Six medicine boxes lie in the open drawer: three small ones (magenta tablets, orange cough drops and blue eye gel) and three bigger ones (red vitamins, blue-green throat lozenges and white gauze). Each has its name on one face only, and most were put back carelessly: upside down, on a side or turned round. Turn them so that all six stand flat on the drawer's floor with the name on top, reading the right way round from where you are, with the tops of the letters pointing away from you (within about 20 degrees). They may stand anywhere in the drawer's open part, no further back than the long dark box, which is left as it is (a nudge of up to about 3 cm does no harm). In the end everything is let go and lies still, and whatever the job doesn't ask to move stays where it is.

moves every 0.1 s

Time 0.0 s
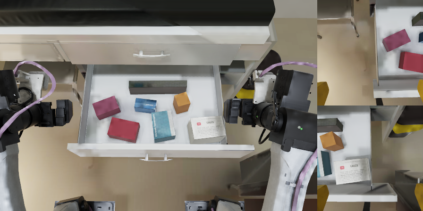C569 R562655306499588548600501501095 L426656307500587549600500500095

L506504501500498499500
L511507503499496497500
L530520504496497495500
L546528504494497494500
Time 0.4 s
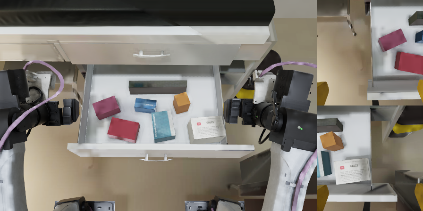C569 R562655306499588548600501501095 L432660308503588547600497499095

L563539503492498494500
L569543504491497494500
L571546505492494496500
L571548508491491497500
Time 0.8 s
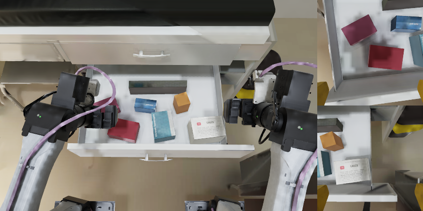C569 R562655306499588548600501501095 L458674308510593535599492493095

L571550509492488500500
L571549509494486501500
L570550508495484503500
L569550506496483504500
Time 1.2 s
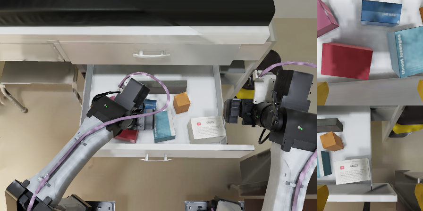C569 R562655306499588548600501501095 L483692309506597525600494499095

L564545507498483505500
L561536509501484504500
L544521510504487503500
L529512509504489502500
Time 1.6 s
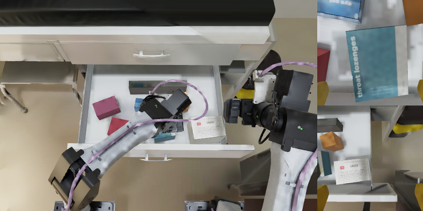C569 R562655306499588548600501501095 L503706310501597523600497507095

L510504506503492503500
L500499505502494503500
L496499503502496503500
L495499502501497503500
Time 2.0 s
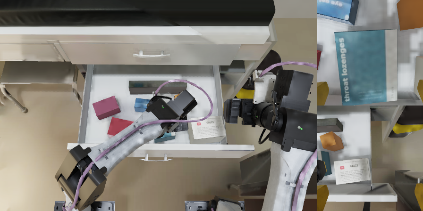C569 R562655306499588548600501501095 L507707311501597525599496512095

L495500502501498504500
L495500502501498504500
L495500501500499504500
L495501500500499503500
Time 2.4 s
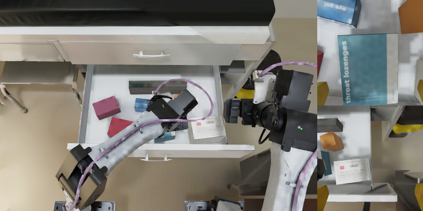C569 R562655306499588548600501501095 L506706312499597526599498514095

L496501499
L498501498
hold
hold
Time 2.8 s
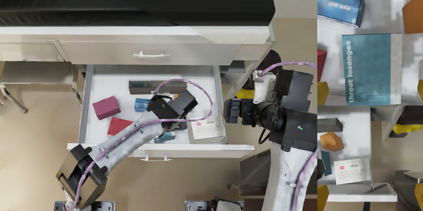C569 R562655306499588548600501501095 L505706312497597526599499515095

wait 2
L503509502500500499500
L505517505501501498500
L504530505
L501540504499501499500
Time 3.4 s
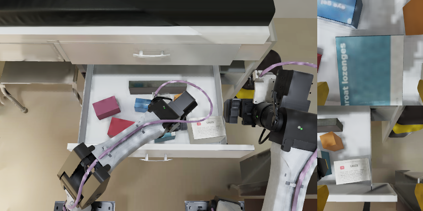C569 R562655306499588548600501501095 L506711312497596526599499515095

L500537502
L501530503499501499500
L502516504
L503507504
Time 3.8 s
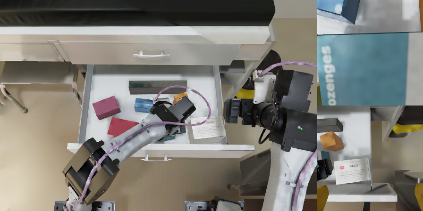C569 R562655306499588548600501501095 L506719312496597525599500515095

L501504503
L499504502
L499504501
L498504500
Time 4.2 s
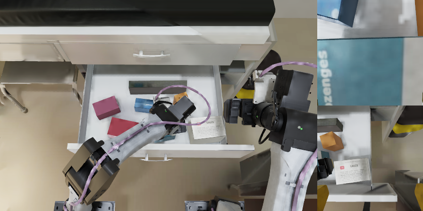C569 R562655306499588548600501501095 L506720313497597526599499515095

L498504499
L499503498
hold
hold
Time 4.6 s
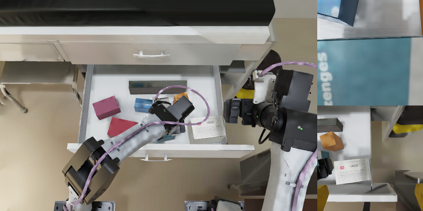C569 R562655306499588548600501501095 L506721313497597525599499514095

hold
hold
hold
hold
L500499500500500500460
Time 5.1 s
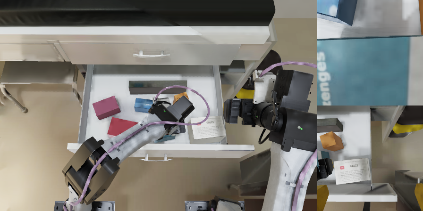C569 R562655306499588548600501501095 L506721313498597525599499514086

L500499500500500500460
L500499500500500500460
L500499500501500500460
L500499501501500500460
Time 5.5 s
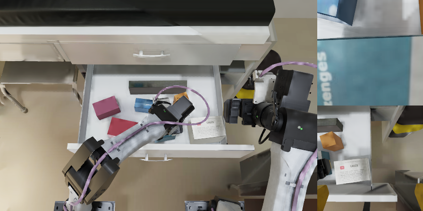C569 R562655306499588548600501501095 L506721313498597525599499514075

L500499501501500500460
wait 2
L499499500500500501490
L498500499
L497494498499500502490
L495488496
L494476495498500503490
L493465494498500503490
L495448496498502502490
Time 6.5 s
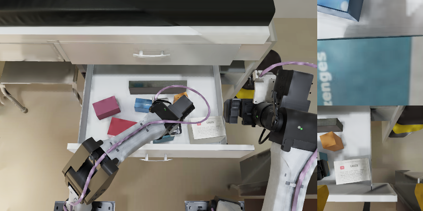C569 R562655306499588548600501501095 L504719311495597522599502514075

L497436499500504500490
L496431499499510499490
L493432496498514499490
L492439493496524501490
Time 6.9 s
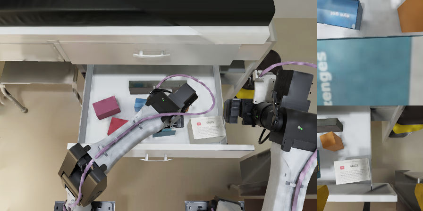C569 R562655306499588548600501501095 L505702313497597523600502507075

L494445490494532502490
L500450490494544502490
L505453492494553501490
L509465494495560500490
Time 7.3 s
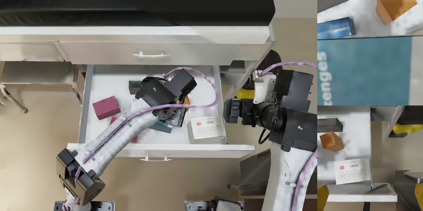C569 R562655306499588548600501501095 L506684313506598520594501465075

L511479495496563501490
L511497495498564501490
L512506496499565499490
L512513497501562496490
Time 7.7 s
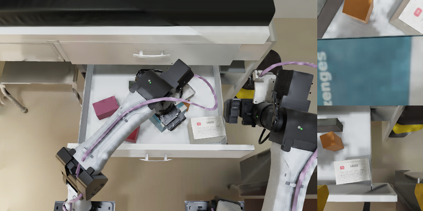C569 R562655306499588548600501501095 L508681313514598512558502418075

L511521498502558495490
L512529499503549493490
L514526502505540490490
L515527504506530488490
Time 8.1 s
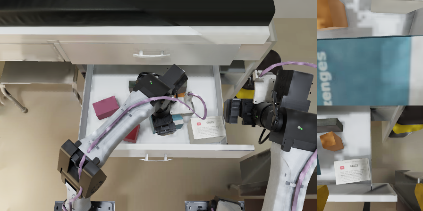C569 R562655306499588548600501501095 L507696312517599501516498401075

L516527506507522487490
L514532505506514488490
L514537505504509489490
L513532505503505491490
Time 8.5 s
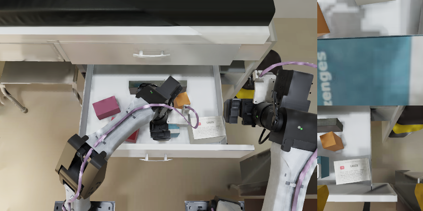C569 R562655306499588548600501501095 L507712310519598499502498400075

L514525506503503491490
L514518506502501492490
L511516503501501493490
L510510502500501494490
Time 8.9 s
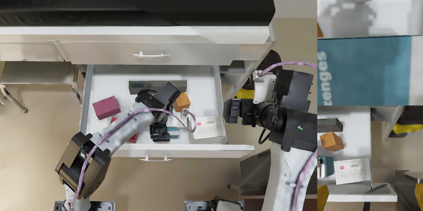C569 R562655306499588548600501501095 L507719311522598501501501400075

L509505501499501495490
L509501502499501495490
L509500501498501496490
L508500500498501496490
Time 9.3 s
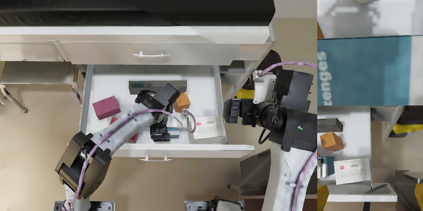C569 R562655306499588548600501501095 L508719311523597502501502400075

L507501499497501496490
L507500500498500497490
L505498501
L504497502
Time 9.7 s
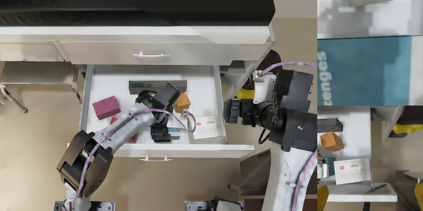C569 R562655306499588548600501501095 L509720310525597500500499400075

L503496502
L502497502
L501498501
hold
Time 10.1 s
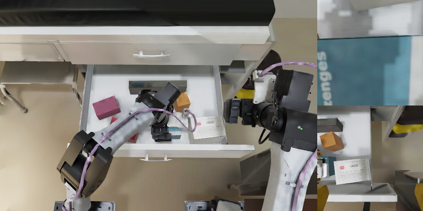C569 R562655306499588548600501501095 L510720311526597500500500400075

hold
hold
hold
hold
R500500500500500500486 L498501498499500501521
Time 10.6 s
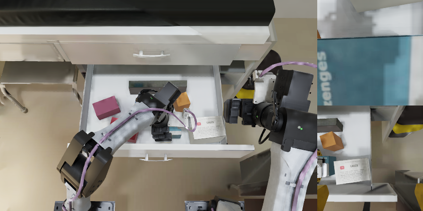C569 R562655306499588548600501501092 L510719311526597500500500400075

R500500500500500500486 L497501498499500501521
R500500500500500500493 L497496497498500501518
L496491495
L495481495498500502500
